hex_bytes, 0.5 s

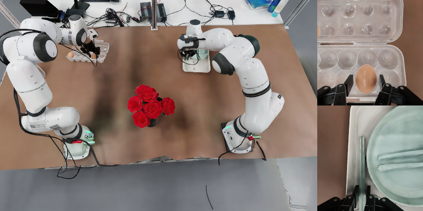R 242 1142 930, 1 100 0, 100 -1 3, 19. L -492 1090 902, 0 100 0, 100 0 -7, 55. Camera 1160, 1 91 40, 100 -1 0

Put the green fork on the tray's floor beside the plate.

7FE7FD8018007FE800CB98057FD7FF8077E57FF5FE
